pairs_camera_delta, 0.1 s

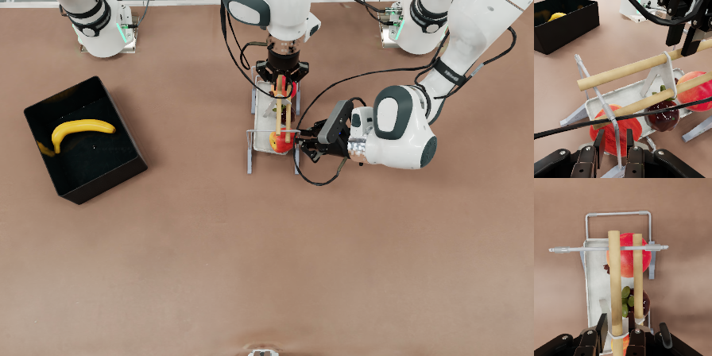R 37 -252 1008, -2 35 94, 100 3 1, 27. L 93 -113 1017, -71 -17 69, 50 -81 30, 26. Camera 1044, -1 -34 -94

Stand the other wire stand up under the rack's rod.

R: position x=-1 y=-22 z=-53 rotation rx=+0.5 ry=-0.6 rz=+0.2 grip=-1 | L: position x=+40 y=+6 z=-40 rotation rx=+0.7 ry=+0.4 rz=-0.4 grip=-1
